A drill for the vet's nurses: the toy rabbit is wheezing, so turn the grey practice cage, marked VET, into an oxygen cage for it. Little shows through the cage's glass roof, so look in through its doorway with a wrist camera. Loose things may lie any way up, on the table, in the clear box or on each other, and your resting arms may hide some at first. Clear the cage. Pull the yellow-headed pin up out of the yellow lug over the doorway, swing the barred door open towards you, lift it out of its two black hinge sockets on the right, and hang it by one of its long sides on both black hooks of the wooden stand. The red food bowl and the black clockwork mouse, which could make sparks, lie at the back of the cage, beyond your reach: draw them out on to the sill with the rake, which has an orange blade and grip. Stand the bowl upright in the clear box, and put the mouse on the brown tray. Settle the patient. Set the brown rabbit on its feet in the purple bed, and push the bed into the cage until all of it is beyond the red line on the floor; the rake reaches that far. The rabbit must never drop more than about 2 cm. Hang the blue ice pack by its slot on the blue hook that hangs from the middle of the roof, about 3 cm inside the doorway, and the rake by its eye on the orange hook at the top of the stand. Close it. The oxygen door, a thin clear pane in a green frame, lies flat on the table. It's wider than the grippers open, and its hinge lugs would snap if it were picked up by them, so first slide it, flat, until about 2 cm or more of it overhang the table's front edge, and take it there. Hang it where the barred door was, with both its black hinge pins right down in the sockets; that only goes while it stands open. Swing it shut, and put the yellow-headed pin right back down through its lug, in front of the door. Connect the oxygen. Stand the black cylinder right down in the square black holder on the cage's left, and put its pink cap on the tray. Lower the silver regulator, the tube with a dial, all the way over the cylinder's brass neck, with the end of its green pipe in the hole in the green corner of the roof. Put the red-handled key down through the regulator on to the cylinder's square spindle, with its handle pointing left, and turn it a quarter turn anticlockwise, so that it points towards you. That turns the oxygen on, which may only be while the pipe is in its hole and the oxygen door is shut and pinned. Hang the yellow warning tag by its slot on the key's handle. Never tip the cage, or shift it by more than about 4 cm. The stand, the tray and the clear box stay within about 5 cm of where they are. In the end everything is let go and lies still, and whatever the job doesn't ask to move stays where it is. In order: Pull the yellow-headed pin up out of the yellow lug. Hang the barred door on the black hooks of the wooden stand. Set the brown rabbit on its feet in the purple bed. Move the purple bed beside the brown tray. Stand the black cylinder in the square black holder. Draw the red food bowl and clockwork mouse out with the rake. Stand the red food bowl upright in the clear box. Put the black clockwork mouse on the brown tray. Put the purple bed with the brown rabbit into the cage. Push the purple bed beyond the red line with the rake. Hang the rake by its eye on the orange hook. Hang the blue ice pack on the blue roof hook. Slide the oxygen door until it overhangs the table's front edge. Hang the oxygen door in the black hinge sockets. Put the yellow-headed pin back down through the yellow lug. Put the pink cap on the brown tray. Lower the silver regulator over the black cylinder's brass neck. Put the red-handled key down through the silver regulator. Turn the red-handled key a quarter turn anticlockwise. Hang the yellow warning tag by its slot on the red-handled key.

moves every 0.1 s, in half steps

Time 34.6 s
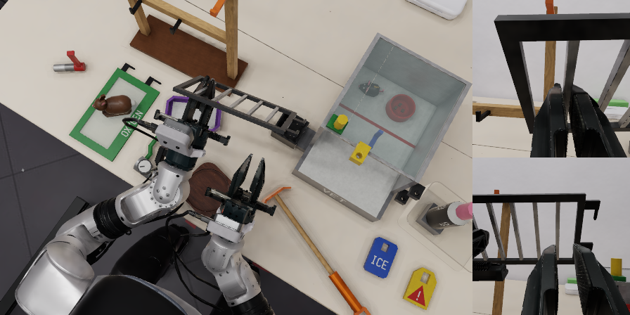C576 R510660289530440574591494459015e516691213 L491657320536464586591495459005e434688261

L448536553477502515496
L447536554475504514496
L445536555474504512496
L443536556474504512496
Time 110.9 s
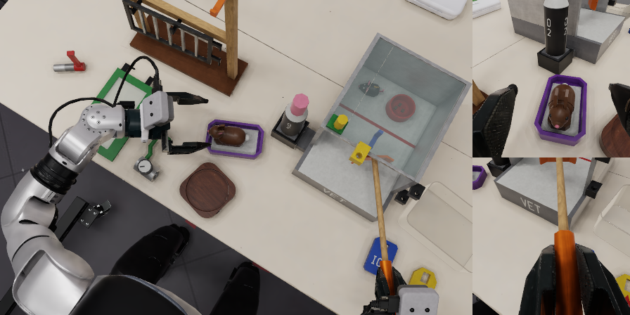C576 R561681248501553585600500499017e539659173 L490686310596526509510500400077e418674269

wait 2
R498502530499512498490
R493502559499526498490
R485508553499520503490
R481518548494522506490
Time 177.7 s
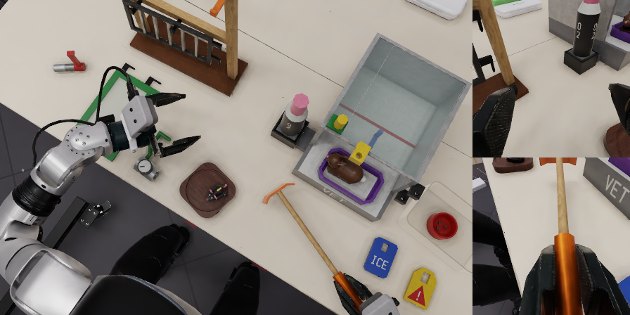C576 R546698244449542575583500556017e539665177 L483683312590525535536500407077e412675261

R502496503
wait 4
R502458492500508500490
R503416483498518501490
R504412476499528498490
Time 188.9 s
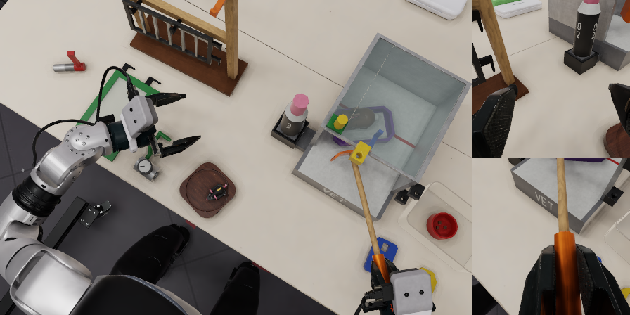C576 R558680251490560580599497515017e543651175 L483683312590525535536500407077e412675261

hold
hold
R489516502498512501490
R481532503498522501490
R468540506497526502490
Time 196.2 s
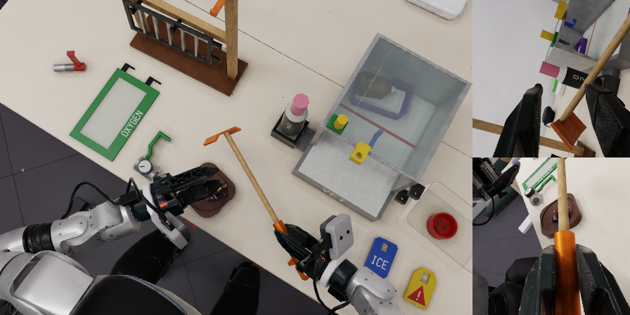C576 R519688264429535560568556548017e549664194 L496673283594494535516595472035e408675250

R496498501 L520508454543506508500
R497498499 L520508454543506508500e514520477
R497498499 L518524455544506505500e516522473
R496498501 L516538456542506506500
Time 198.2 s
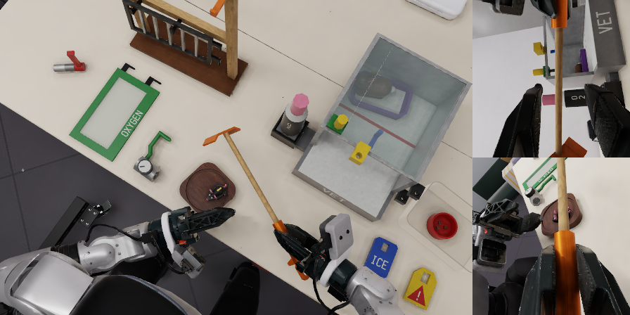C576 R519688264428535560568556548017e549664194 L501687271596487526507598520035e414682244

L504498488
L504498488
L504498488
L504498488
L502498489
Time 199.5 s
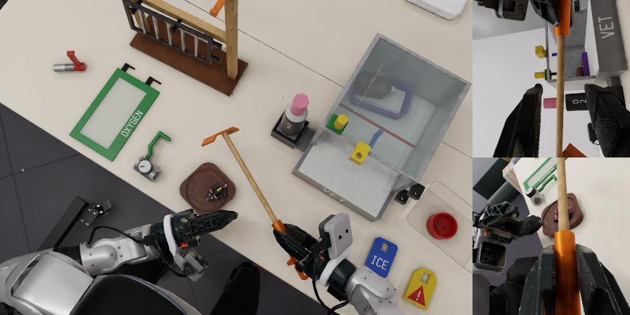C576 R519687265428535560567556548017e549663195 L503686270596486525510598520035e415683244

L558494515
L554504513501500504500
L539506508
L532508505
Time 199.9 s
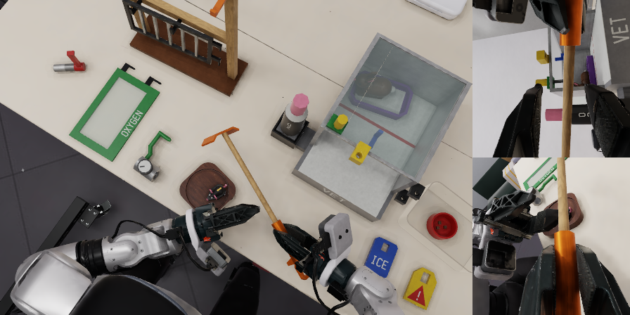C576 R519687265428535560567556548017e549663195 L512685272596485525510597520035e423687247

L528504506
L529502507
L523504506
L518504505
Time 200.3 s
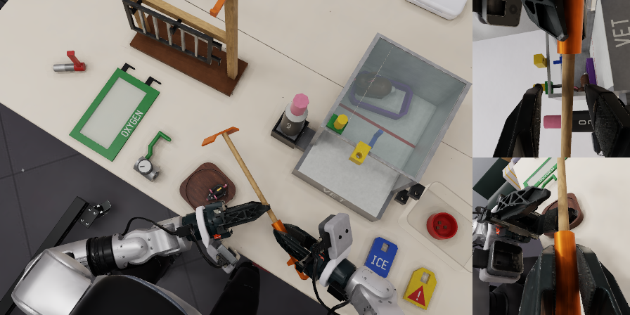C576 R519687265428535560567556548017e549663195 L516684273596486525509597520035e427689248

L517502503
L517502503
L519500504
L518502505
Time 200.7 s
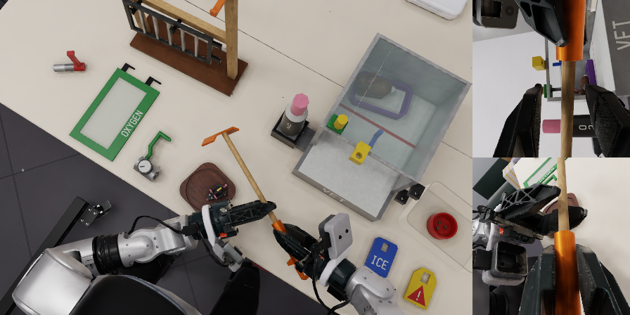C576 R519687265428535560567556548017e549663195 L519684273596486525509598520035e429690249

L514500503
L508502502
L503502501
L503502501502500499465
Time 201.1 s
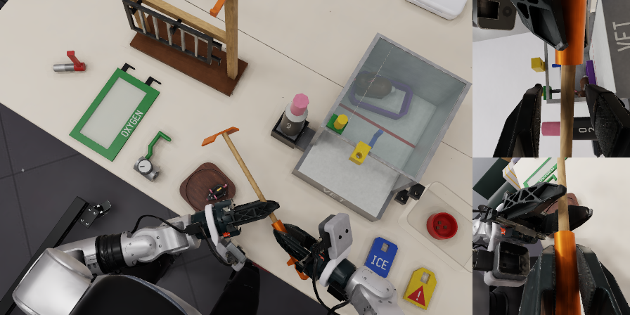C576 R519687265428535560567556548017e549663195 L520684273596487525508598520028e430690249

L503500501502500499465
L503500501500500500479
L503498501500500500492
L503498501500500500492
L501498502500500500492
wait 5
R502500499500502500524
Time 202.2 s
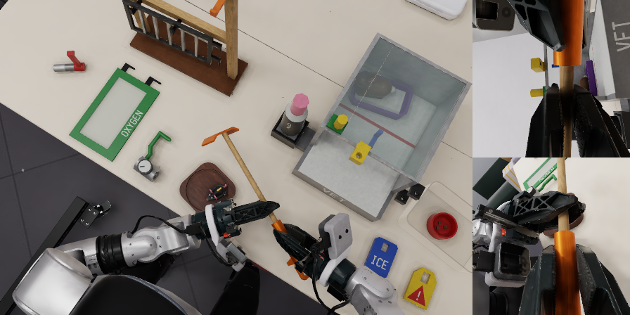C576 R519687265428535560567556548019e549663194 L520685273596487525508598521009e430690249

R502500499500500500524
R512494490500500500519
R527488480
R542484473
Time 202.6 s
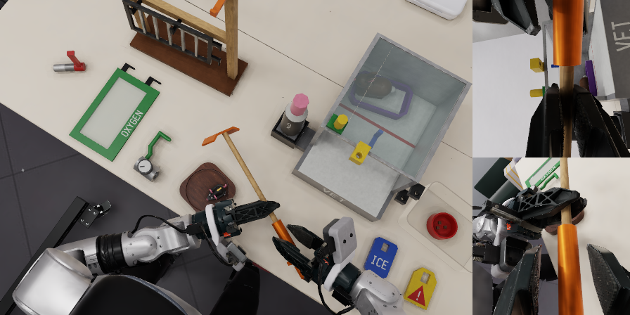C576 R521686262427535559567556548039e549661193 L520685274596487525508598521009e430690249

R542482473
R539484475
R532486479
R528488484
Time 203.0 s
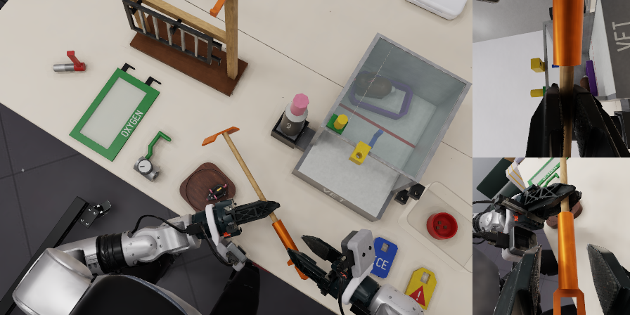C576 R526683258427534559566557549039e549657190 L520685274596487525508597521009e430690249

R525492486
R523496487
R521496489
R521496491
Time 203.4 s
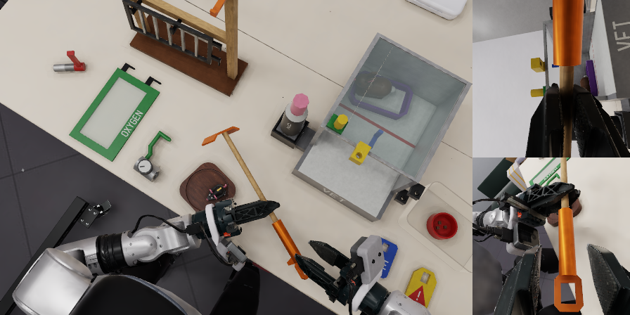C576 R528682256427534559566557549039e549655188 L520685274596487525508597521009e430690249

R521498491
R518500491
R514502493
R512502497
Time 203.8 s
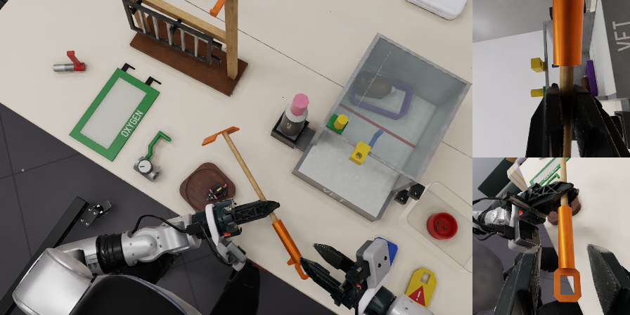C576 R530681254427534559566557549039e549654188 L520685274596487525508597521009e430690249

R509502499
R509504499
R507502500
R506504498
R506502498
R507502500
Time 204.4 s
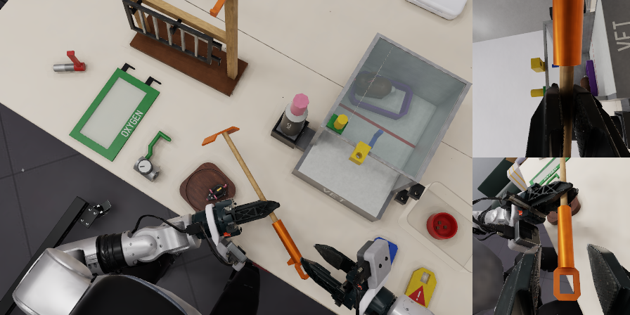C576 R530681254427534559566557549039e549654187 L520685274596487525508597521009e430690249

R507502500
R507504500
R506504498
R506504498
R506504498
R507504500
R507504500
R506504498
R504502499
R504502499
R504502499
R504502499
R504502499
R504502499
R504502499
R504502499
R504502499
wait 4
R506470501502506496500
R510442501503512493500
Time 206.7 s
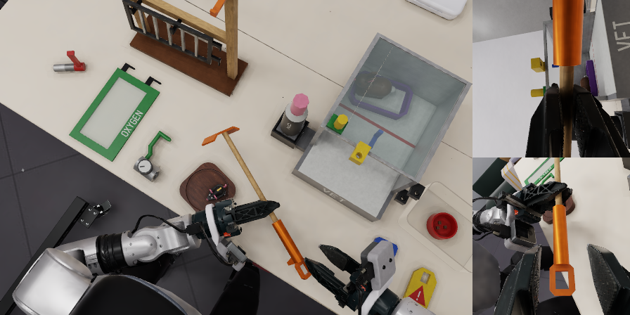C576 R532679254430537561570554546039e549652187 L520685274596487525508597521009e430690249

R508416502504514495500
R503432505506510498500
R506430506508514497500 L495492510489502498492
R513426506508518495500 L489484524478504493492
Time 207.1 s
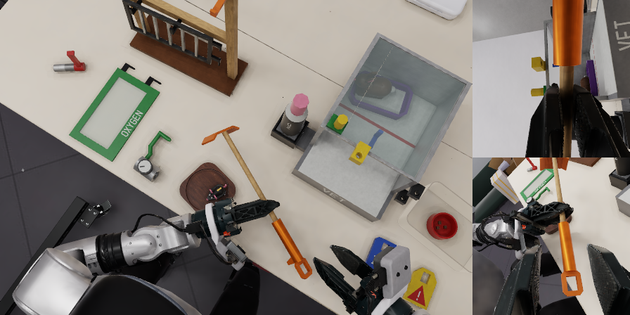C576 R535669254438539568576552540039e548645183 L519684274596486524509598518009e430690250

R515418505508518490500 L487480528472504490492
R517466508511522488500 L484478534467504490492
R522526505510526486500 L482476538463506491492
R518544502507522488500 L485480531471506493492
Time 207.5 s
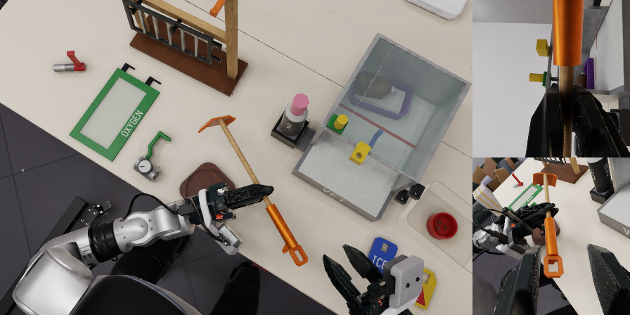C576 R538666254450539577583546531039e546647180 L517680280596485525515599500009e428688253

R518556502504518488500 L487482528473504491492
R516566502504516488500 L486482526474504493492
R517584501503516491500 L485480531471504493492
R510564501502510492500 L488484525480504494492
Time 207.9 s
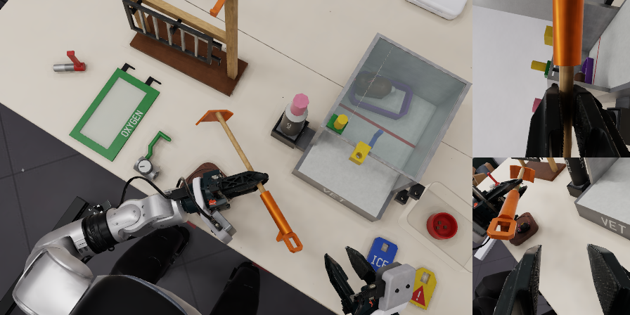C576 R541677255460539583589539524039e543655177 L515677284596485525519597485009e427687255

R504534499499504496500 L486478530473504491492
R499514498 L482474538466504489492
R497506499 L476466547458506487492
R497504499 L475464550455506486492
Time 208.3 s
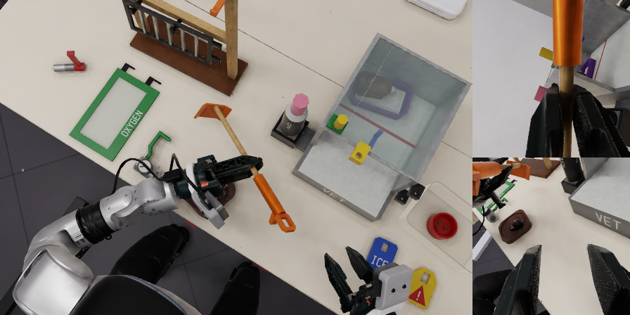C576 R541679255462540583590538523039e542656176 L512673290596484525524591465009e426686258

R497504499 L473466551455506486492
R497504499 L473466551454506485492
R497504499 L473472554455506486492
R497504499 L472476556455506486492
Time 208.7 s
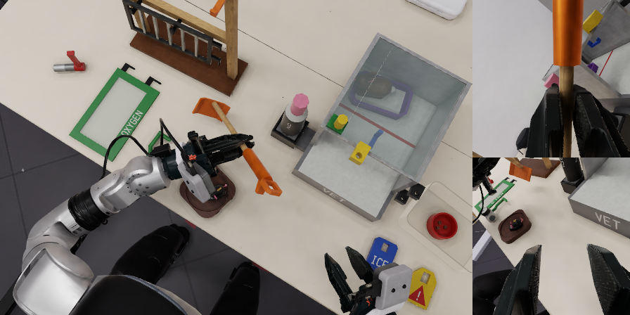C576 R541679255462540583590538523039e542656176 L508667298595483525529576441009e425684261

R497504499 L472482556455506486492
R497504499 L472484556455504486492
L472488556455504486492
L471490557455504486492
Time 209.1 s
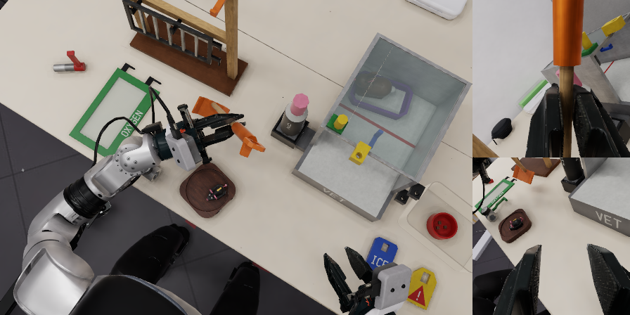C576 R541680255462540583590538523039e542656176 L505665306595483526531555423009e426683264

L469492559455504486492
L469490559455504486492
L469488559455504486492
L468488557457504485492
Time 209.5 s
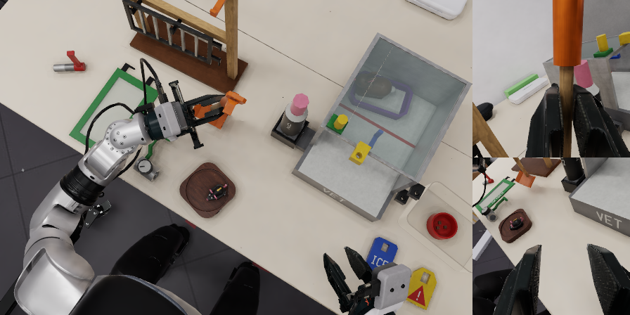C576 R541680255462540583590538523039e542656176 L501664314595482527531530410009e426682267

L476492540472502490492
L477492539475502490492
L480488535476502492492
L477488539473502491492
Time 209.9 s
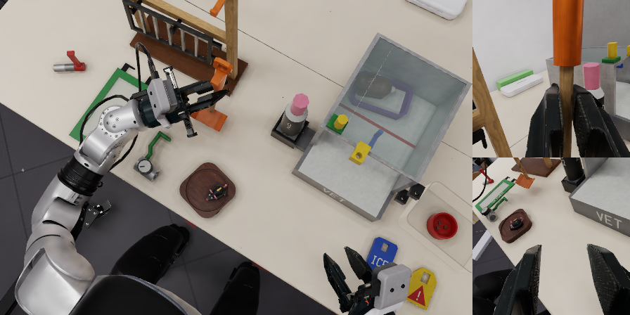C576 R541680255462540583590538523039e542657176 L498664319595482528530513405009e427680269

L483490528482500495492
L483490525487500494492
L484488523490500495492
L483486525487500494492
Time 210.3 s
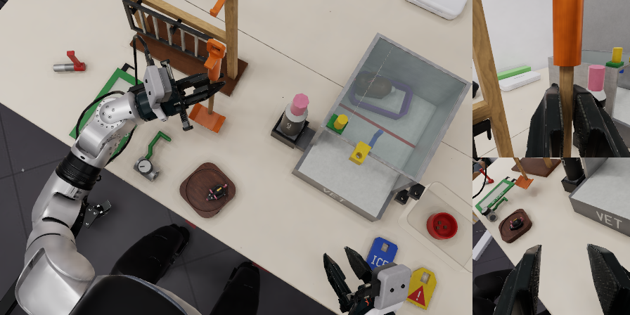C576 R541680255462540583590538523039e542657176 L497664322594483528529503404009e427679271

L483486525487500494492
L483486525486500493492
L483486525488500493492
L486488519492500495492
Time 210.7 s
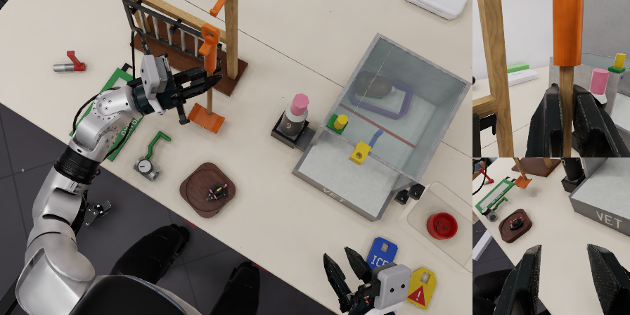C576 R541680255462540583590538523039e542657176 L496664325594483529528494404009e428678272

L487488513
L491488508
L491486508
L491486508
L491486508
L491486508
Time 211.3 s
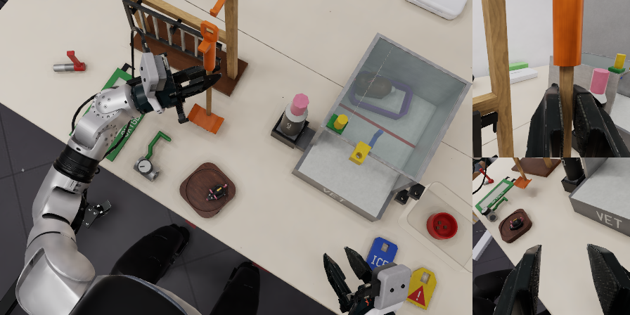C576 R541680255462540583590538523039e542657176 L495664325594484529528493404009e428678272

L491486508
L493488507
L496492505
L498496504
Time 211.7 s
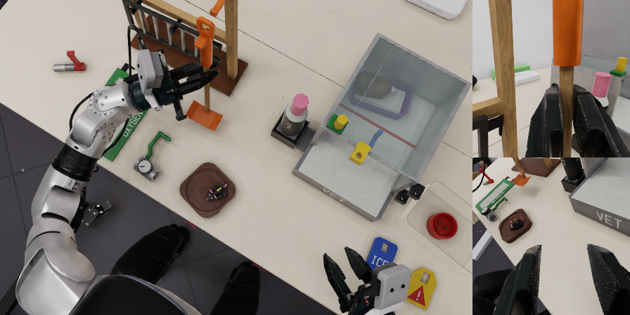C576 R541680255462540583590538523039e542657176 L494663326594483529528493404009e428678273

hold
hold
L502496506502500499492
L503494512503502498492
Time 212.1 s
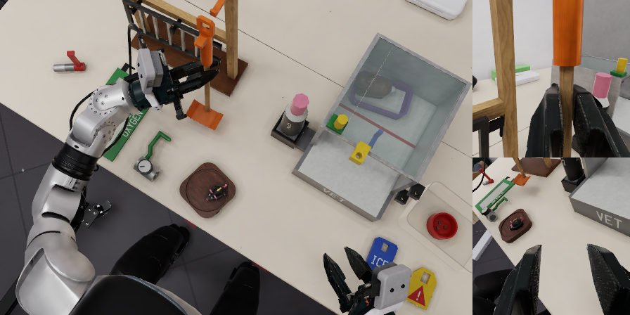C576 R541680255462540583590538523039e542657176 L495662327594482529528493404009e428677273

L503496512
L505502511
L509506511
L511506510
